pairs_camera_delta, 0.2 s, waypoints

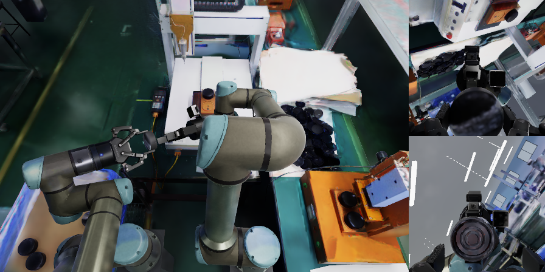R -143 12 774, -82 26 -51, -48 16 86, 88. L -179 17 738, 82 -27 50, -31 -95 0, 62. Camera 993, 1 -54 -84

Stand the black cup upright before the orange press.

R: position x=-7 y=+0 z=-8 rotation rx=+0.2 ry=+0.0 rz=+0.1 | L: position x=+8 y=-1 z=+12 rotation rx=-0.2 ry=+0.0 rz=+0.0 grip=-40
